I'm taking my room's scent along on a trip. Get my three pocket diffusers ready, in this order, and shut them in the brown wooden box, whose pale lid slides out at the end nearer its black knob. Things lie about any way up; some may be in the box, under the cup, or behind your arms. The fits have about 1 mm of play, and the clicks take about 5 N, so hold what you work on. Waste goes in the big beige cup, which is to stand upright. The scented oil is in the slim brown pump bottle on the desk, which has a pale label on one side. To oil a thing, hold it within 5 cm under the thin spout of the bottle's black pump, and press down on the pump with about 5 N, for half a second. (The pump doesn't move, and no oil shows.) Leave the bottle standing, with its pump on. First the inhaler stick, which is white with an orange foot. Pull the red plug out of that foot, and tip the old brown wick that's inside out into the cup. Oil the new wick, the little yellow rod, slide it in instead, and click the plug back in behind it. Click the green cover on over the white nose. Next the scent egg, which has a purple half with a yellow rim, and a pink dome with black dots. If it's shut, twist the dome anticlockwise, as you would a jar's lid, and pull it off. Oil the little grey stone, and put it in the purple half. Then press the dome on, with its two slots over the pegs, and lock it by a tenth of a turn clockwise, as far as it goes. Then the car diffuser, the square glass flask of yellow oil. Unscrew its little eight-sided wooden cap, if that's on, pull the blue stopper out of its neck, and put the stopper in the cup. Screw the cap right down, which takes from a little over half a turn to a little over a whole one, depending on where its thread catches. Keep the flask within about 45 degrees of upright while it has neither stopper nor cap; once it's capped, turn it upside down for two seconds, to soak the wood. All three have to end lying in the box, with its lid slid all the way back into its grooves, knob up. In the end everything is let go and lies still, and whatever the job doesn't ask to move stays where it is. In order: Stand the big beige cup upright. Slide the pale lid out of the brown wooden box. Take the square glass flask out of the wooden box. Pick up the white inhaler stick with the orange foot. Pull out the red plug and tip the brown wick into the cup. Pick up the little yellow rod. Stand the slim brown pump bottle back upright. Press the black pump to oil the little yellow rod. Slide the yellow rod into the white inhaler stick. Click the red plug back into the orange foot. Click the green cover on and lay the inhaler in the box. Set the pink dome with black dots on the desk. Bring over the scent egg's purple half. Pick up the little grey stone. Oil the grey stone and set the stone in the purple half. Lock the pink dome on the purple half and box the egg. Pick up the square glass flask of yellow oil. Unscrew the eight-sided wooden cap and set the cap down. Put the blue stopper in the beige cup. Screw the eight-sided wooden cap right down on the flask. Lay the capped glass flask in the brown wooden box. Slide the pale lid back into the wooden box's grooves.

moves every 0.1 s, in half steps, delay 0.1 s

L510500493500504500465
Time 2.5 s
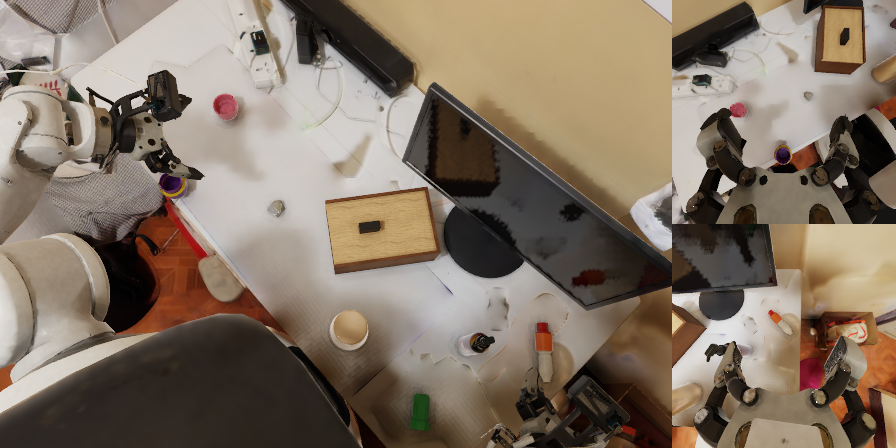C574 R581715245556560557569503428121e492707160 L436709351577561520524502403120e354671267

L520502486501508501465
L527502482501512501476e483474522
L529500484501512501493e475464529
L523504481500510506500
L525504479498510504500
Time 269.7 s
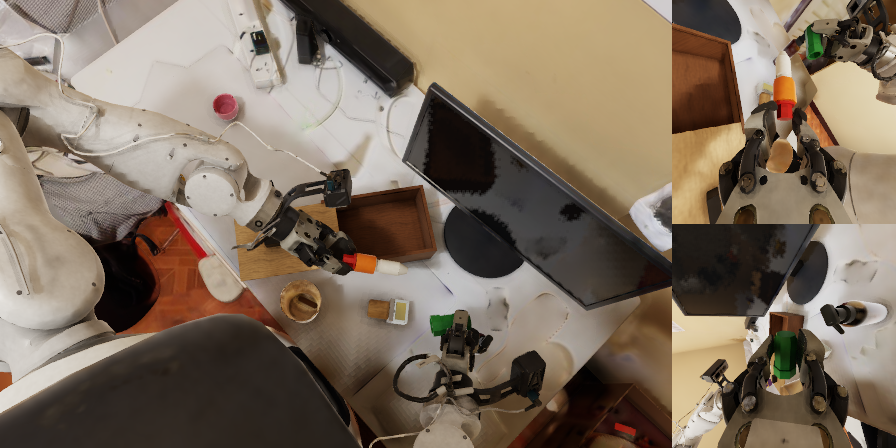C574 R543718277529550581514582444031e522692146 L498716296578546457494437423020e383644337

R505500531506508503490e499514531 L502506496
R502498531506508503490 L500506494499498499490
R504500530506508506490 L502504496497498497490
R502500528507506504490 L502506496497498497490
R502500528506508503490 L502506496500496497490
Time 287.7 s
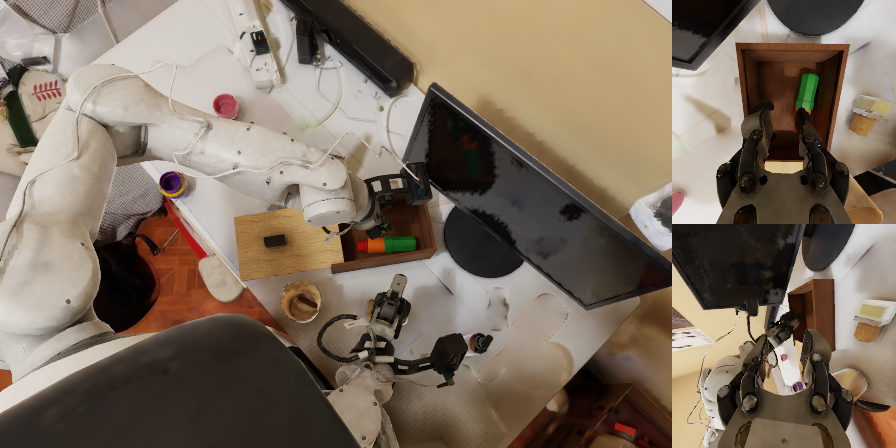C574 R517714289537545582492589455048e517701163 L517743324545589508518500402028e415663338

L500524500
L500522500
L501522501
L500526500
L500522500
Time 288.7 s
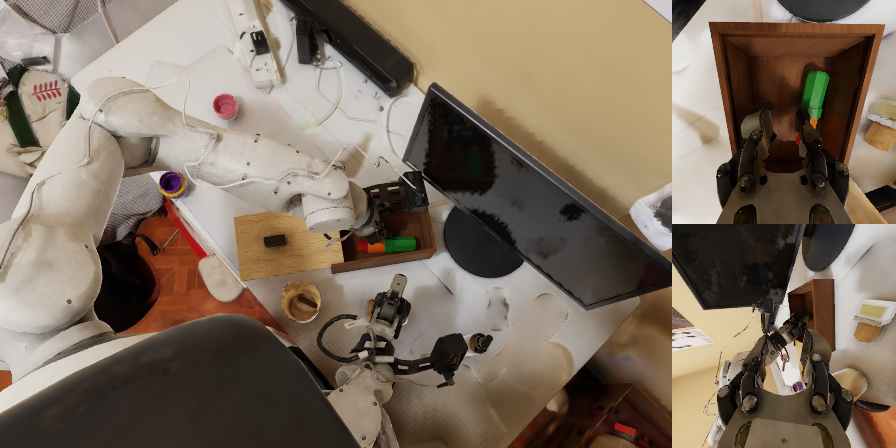C574 R517714289537545582492589455048e517701163 L517753324545589508518500402028e417667336

L500512500
L501512499
L503512500
L501510501
L502506496
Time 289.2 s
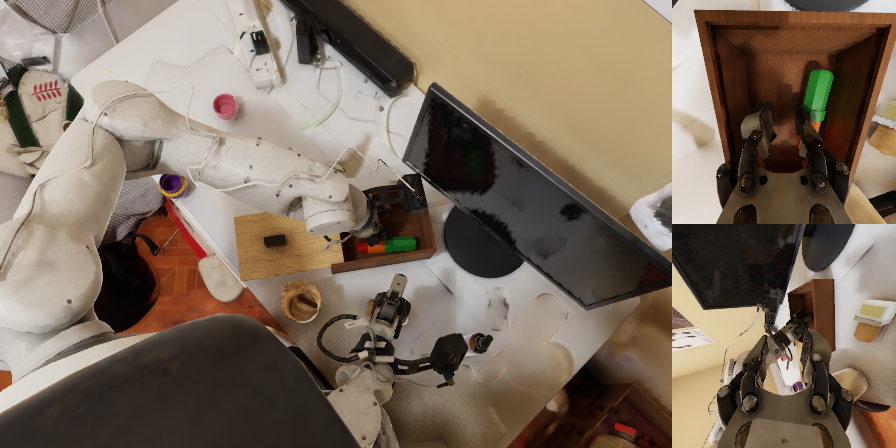C574 R517714289537545582492589455048e517701163 L517756324544589508518500402028e417668335

L502504493
L503502489
L503502489
L503502486
L502502487
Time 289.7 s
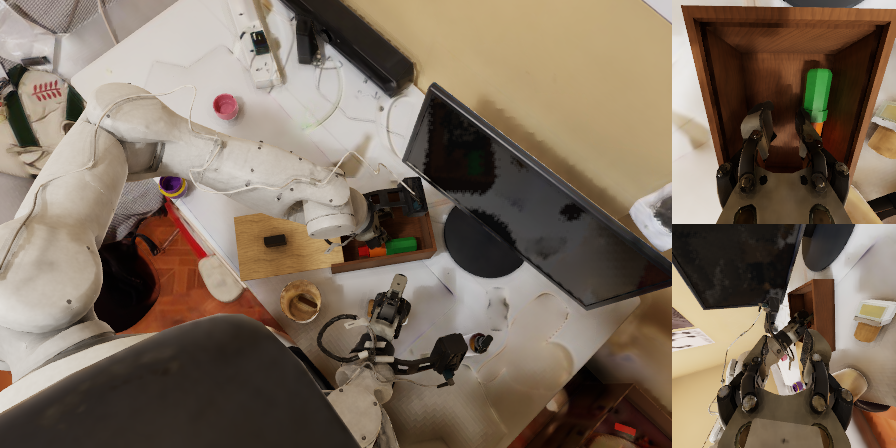C574 R517714289537545582492589455048e517701163 L517757323544589508518500402028e418669335

L503500489
L502500493e497510494
L502500496e496510496
L502500496
L503498497
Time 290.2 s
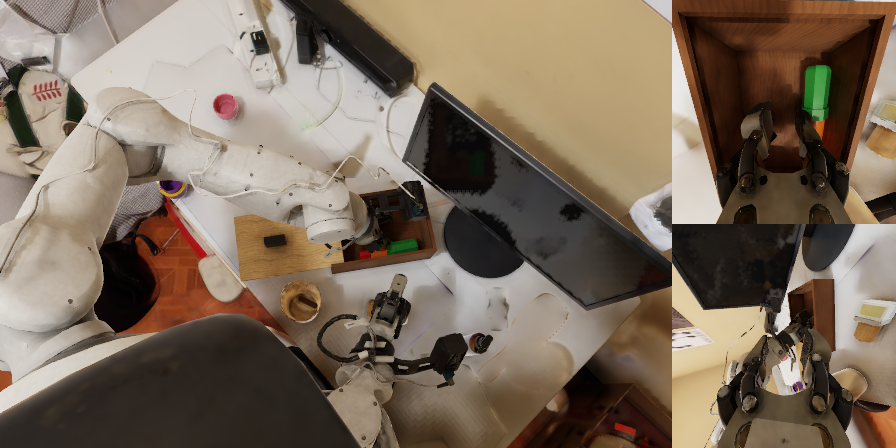C574 R517714289537545582492589455048e517701163 L517757321544589508518500402028e418670334

L503498497
L503498497
hold
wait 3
L501488501
L501476501
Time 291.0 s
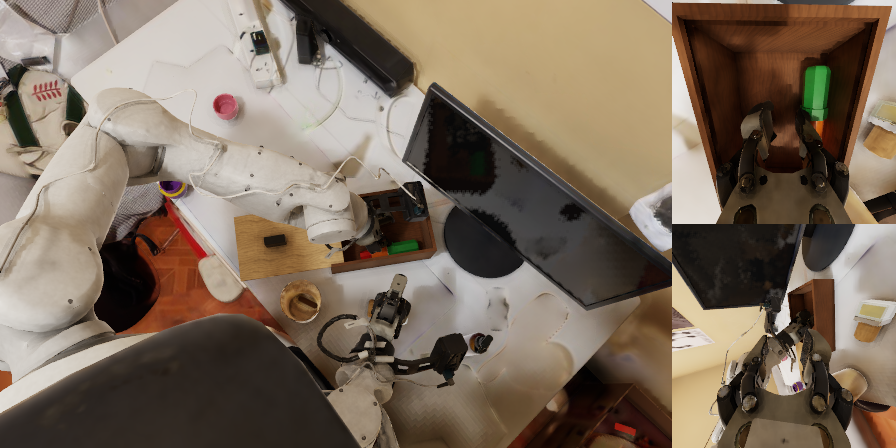C574 R517714289537545582492589455048e517701163 L517757321544589508518500402028e418670334

L501468504
L501466507
L500466508
L500466508
L498466510
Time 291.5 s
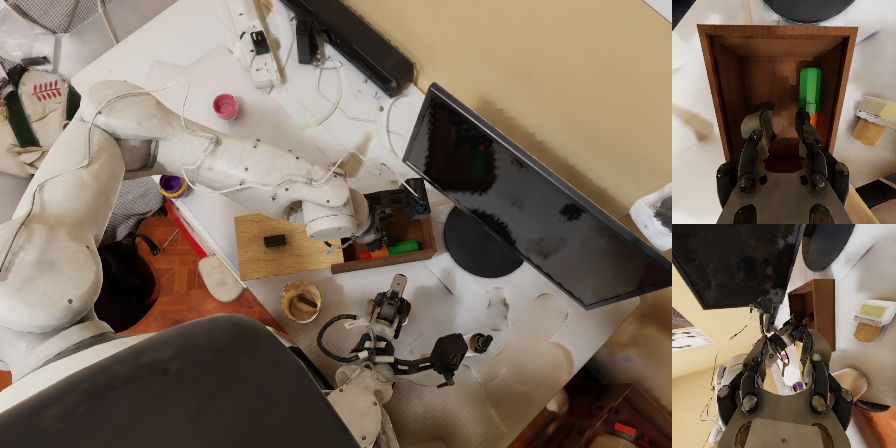C574 R517714289537545582492589455048e517701163 L517751320544589507517499401028e417668336

L497468508
L500474508
L493478513501500499540
L484480518501500499540
L480480522501498499535
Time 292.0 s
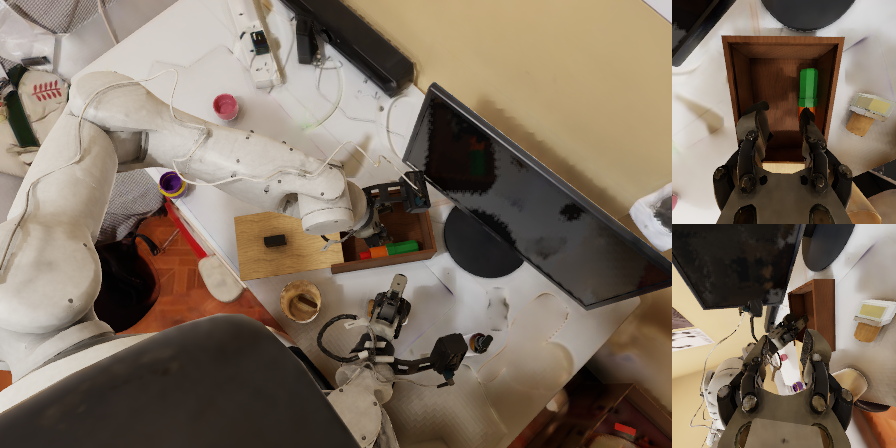C574 R517714289537545582492589455048e517701163 L516744321545589507517500401039e415665337

L481480521500498500517
L483480519500500500506
L485484517e477496499
L484488518e475496499
L478496518
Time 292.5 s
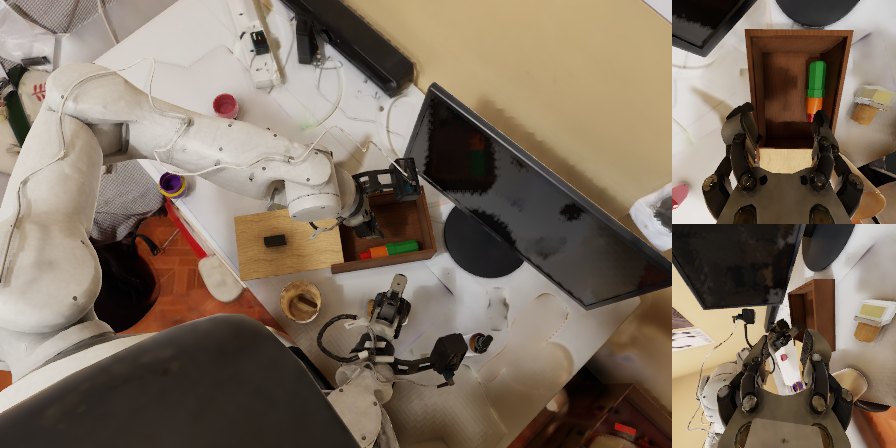C574 R517714289537545582492589455048e517701163 L512740326545589508517500401074e409661339

L474496522
L474494522
L474496522
L475496521
L475496521
